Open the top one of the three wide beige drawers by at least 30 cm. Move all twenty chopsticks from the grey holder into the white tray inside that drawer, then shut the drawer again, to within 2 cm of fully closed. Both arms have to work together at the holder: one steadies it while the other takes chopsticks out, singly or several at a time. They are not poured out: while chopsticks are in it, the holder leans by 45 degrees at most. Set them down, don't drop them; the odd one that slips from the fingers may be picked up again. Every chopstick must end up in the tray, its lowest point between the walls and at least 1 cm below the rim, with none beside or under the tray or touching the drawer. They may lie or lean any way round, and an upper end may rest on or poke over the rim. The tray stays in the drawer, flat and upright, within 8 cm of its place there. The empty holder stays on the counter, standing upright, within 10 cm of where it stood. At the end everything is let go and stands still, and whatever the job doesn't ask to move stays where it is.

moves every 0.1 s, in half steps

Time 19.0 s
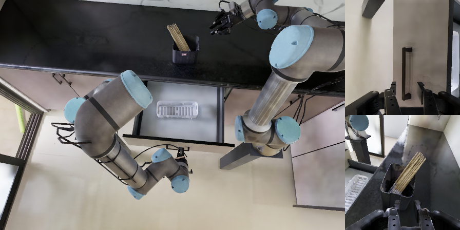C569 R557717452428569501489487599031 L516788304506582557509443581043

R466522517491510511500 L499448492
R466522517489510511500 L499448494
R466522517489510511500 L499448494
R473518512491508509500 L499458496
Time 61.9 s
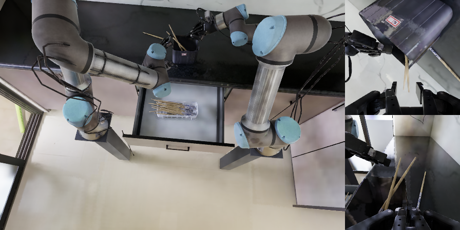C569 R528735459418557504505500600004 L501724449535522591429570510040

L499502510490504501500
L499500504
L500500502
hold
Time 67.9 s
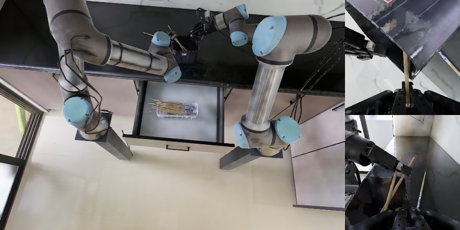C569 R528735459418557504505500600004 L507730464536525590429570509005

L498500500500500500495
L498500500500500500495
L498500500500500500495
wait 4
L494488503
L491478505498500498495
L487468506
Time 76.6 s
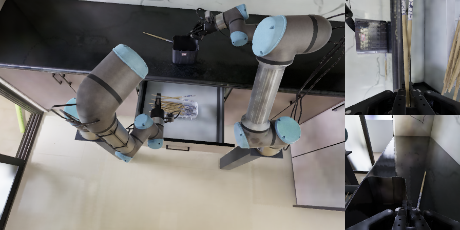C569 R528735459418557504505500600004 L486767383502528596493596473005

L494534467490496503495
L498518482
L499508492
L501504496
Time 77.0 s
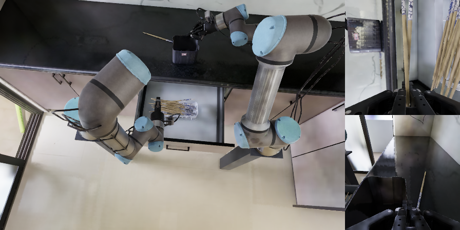C569 R528735459418557504505500600004 L485770379501531595493595469005

hold
hold
hold
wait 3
R502502502500502500523 L500512500490498503495
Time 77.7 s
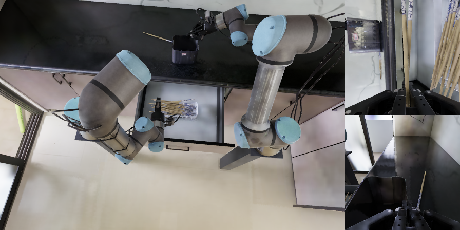C569 R528735459418557504505500600004 L486771379501531595493595469005

R502502502500502500523 L500524498481496507495
R502502502500502500523 L499534496473494510495
R512494500500500500523 L499534496473494510495
R522486499500500500514 L501530496473494510495
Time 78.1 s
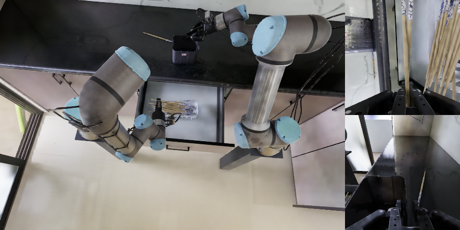C569 R528736459418558504505500600026 L486774379498539592490591461005

R530478500 L501528496475496507495
R536468499 L501524496477496507495
R538466499 L501524494477496507495
R534470498 L501520496481496507495
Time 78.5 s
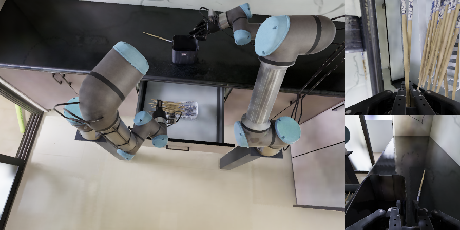C569 R532733459418558504505500600026 L486777378494548588488587452005

R532470498 L501526494473494510495
R532472498 L503532492465492511495
R532470498 L505536489455490514495
R532470500 L504536487450488517495
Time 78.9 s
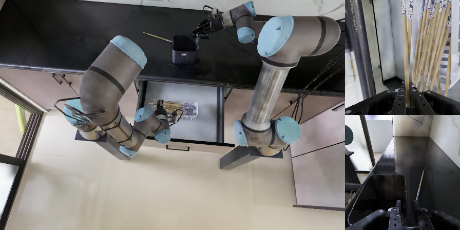C569 R536731459418558504505500600026 L486780378490557582486581443005

R532470500 L506536487446488517495
R530472500 L506534485444488518495
R522478499 L506530485444488518495
R516482500 L506528485444488518495
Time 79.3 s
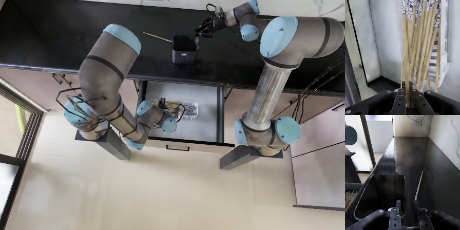C569 R539728459418558504505500600026 L486785376480574564483562424005

R508486499 L506526485444488518495
R504490499 L506524485442488518495
R502492500 L506520485442488518495
R502492500 L508518485442488518495
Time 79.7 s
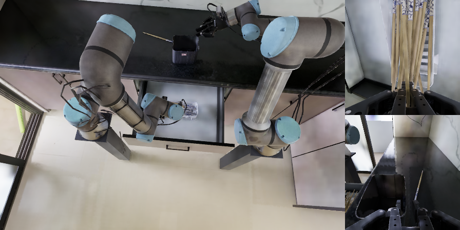C569 R540728459418558504505500600026 L486788375471583547484544412005

R500494500 L507514489457490512495
R500496500 L505514491471494508495
L501510496482496504515
L499508496492498501515
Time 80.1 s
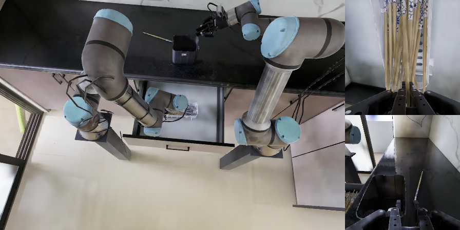C569 R540727459418557504505500600026 L487790374465589531485527405005

L500504498496500501515
L500502498498500500515
L500500498498500500506
L500500500
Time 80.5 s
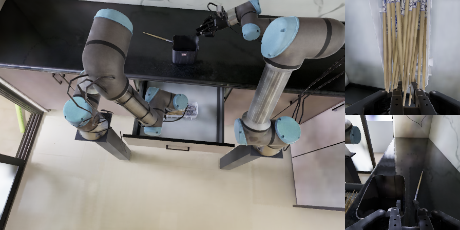C569 R540727459418557504505500600026 L487791373465589529485526404020

hold
hold
hold
hold
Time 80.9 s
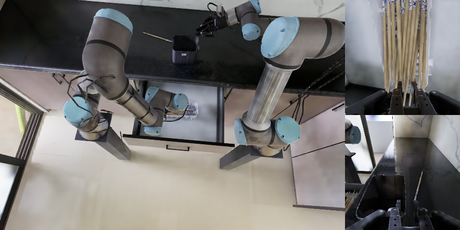C569 R540727459418557504505500600026 L487791373465589529485525404020

hold
hold
R504494499 L503490496
R506486499 L507478493
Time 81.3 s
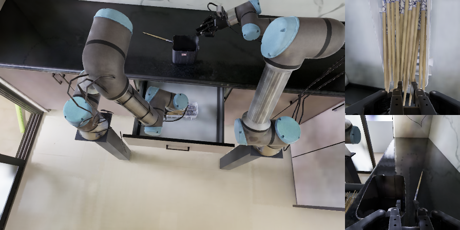C569 R540727459418557504505500600026 L487790373465589529485525404020

R510478499 L511468490
R512470500 L517460488
R514464502 L516456486
R514462502 L518454485
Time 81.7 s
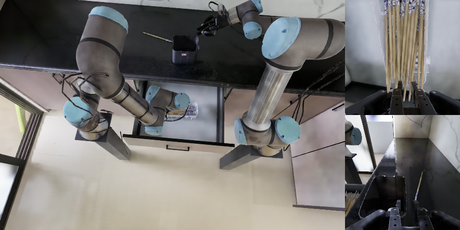C569 R541724458418557504505500600026 L488786372465589529485525404020

R514462502 L516452486
R514462502 L516452486
R514458502 L513452490
R516454502 L509452493
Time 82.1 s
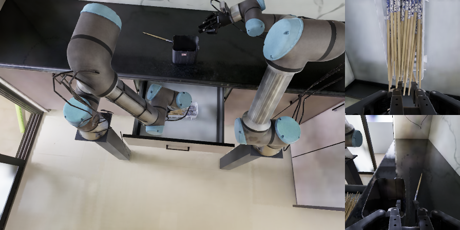C569 R543721458418557504505500600026 L490781371465589529485525404020

R518452502 L507452495
R518450502 L504454497
R520448501 L504454497
R518454502 L502458498
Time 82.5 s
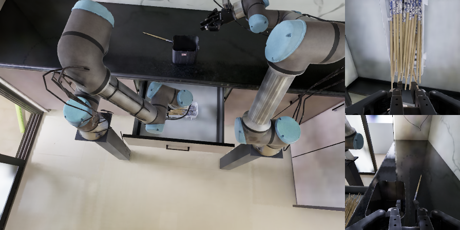C569 R545715458418557504505500600026 L490775371465589529485525404020

R514464500 L502470498
R508474501 L502480498
R506484501 L502488498
R502488502 L502494498
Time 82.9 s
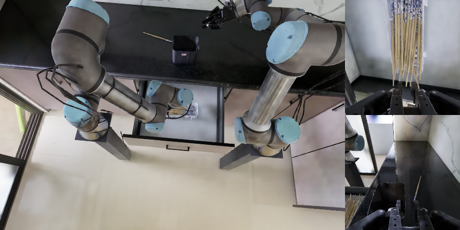C569 R546713458418557504505500600026 L490773370465589529485525404020

R502492502 L502496498
R502494502
R502494502
R502496502
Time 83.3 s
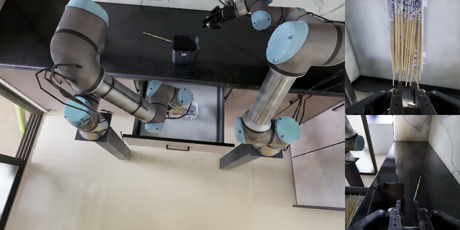C569 R546712458418557504505500600026 L491772370465589529485525404020

hold
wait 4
L501498506
L503492520494502499500
L504484542488504498500
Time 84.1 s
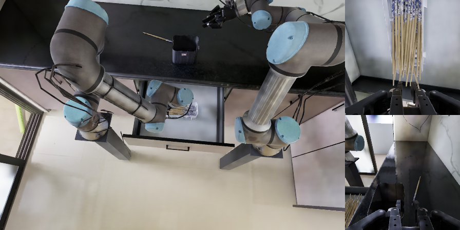C569 R547711459418557504505500600026 L491772370465589529485525404020

L505470568479508495500
L504458594475510491500
L500446619470514488500
L492436638468516484500
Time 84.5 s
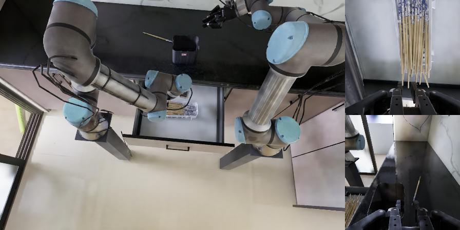C569 R547711459418557504505500600026 L491768381469593521482516403020

L484428651469520480500
L474422657473522477500
L466422656476522475500
L463424644483520476500
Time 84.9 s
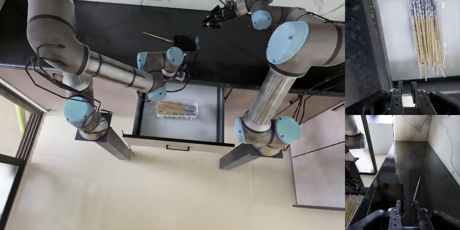C569 R547711459418557504505500600026 L489759399478597511475505403020

L462434622487518480500
L468448593492514483500
L478466561496508488500
L487480536497504494500
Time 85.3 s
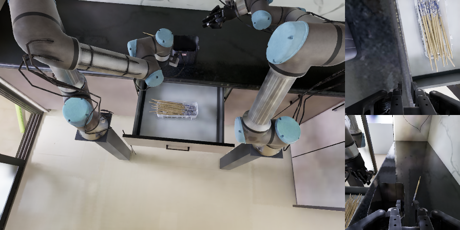C569 R547712459418557504505500600026 L485753411486599508469503405020

L492488519
L495494509
L497496504
hold
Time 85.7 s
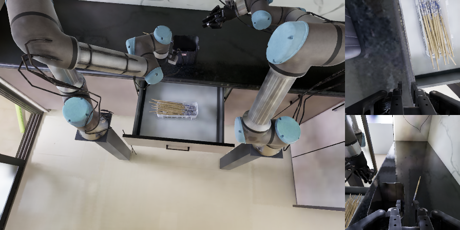C569 R547712459418557504505500600026 L484752413487599508469503405020

hold
hold
L504498514
L513494555497502496500
L519488616493504495500
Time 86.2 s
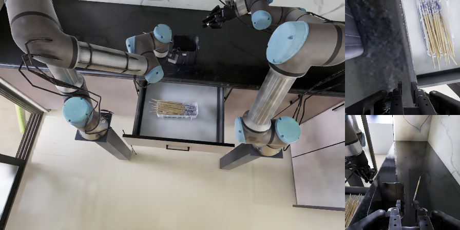C569 R547712459418557504505500600026 L485751414487599507469503405020

L519486689489504491500
L502484760489506489500
L495488723491504491500
L468492758490506489500
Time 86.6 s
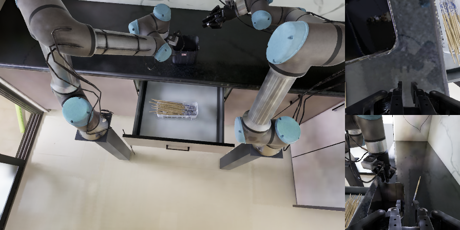C569 R547712459418557504505500600026 L487748440491600503467500406020

L434498779492506487500
L439500726494506489500
L414506735496506488500
L404508717496506488500
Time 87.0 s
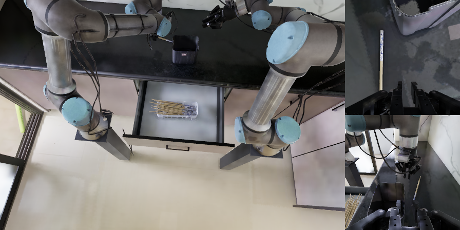C569 R547712459418557504505500600026 L480748469497600501465499406020

L411510681499504490500
L430510628499502494500
L454508579
L475508540
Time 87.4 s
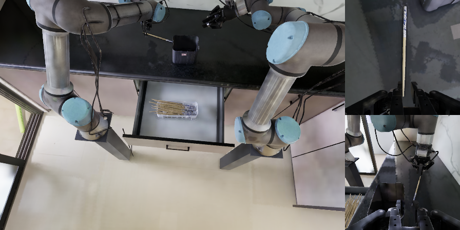C569 R547712459418557504505500600026 L471748487500600500463500407020

L488506518
L495506507
L498506502
L500506500
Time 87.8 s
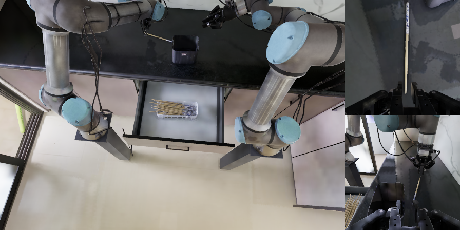C569 R547712459418557504505500600026 L469749489500600500464500407020

L502504500
hold
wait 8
L498510500
L498518498
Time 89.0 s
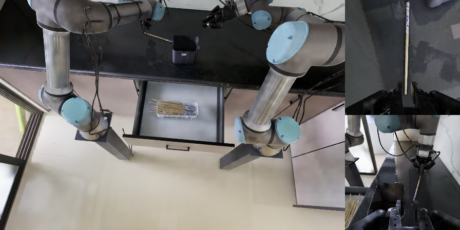C569 R547712459418557504505500600026 L470749489500600500464500407020

L498526498
L497534496
L497536496
L499534496498502500500
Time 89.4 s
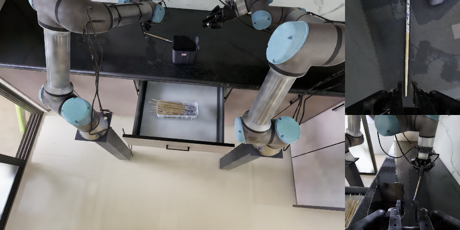C569 R547712459418557504505500600026 L470752489500600501464501407020

L499532496
L500528498
L500526498
L500524498
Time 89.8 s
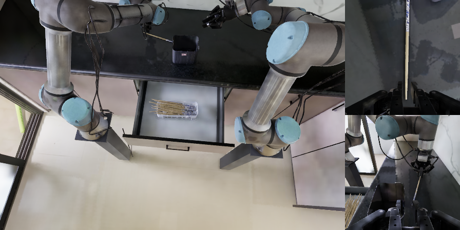C569 R547712459418557504505500600026 L470755489500600500463500407020

L497522496
L497520496
L497516496
L498516498
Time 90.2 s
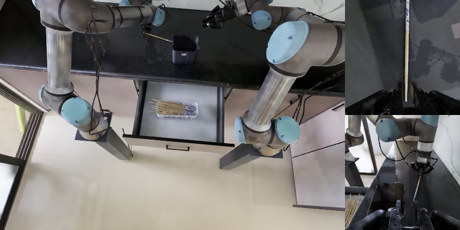C569 R547712459418557504505500600026 L470757488500600500463500407020

L500516498
L500514498
L500514498
L498514498
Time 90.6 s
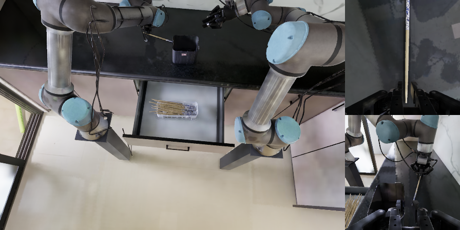C569 R547712459418557504505500600026 L470758488500600500463500407020

L498514498
L498514498
L498514498
L498512498
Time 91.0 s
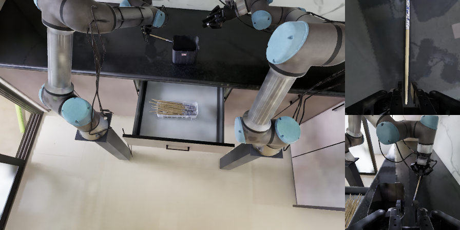C569 R547712459418557504505500600026 L470759488500600500463500407020

L498512498
L498512498
L498512498
L498512498
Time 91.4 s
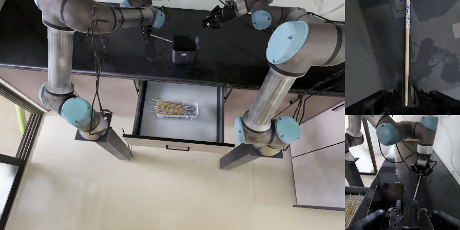C569 R547712459418557504505500600026 L470760488500600500463500407020

L498512498
L498510498
L498508498
L498506498
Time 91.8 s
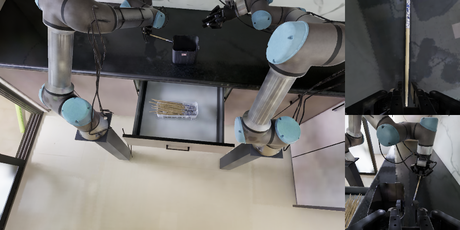C569 R547712459418557504505500600026 L470761488500600500463500407020

L498506498
L498504498
hold
hold
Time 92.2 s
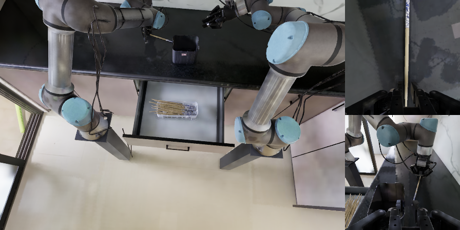C569 R547712459418557504505500600026 L470762488500600500463500407020

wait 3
L500502500
L502506500
L502510500
L502510500
L502508500500500500480
L502506500500500500480
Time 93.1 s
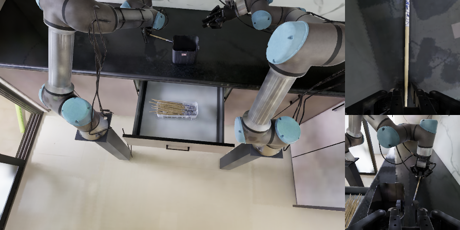C569 R547712459418557504505500600026 L470763488500600500463500407020

L502504500500500500480
hold
L502502500500500500493
hold
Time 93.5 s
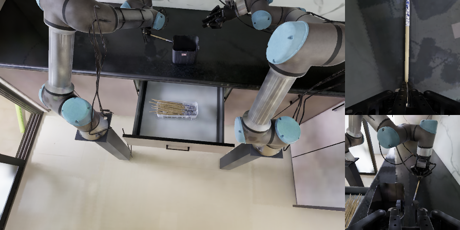C569 R547712459418557504505500600026 L470763488500600500463500407004

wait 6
L500488500
L500476500
L500464500
L500452500
L500444502
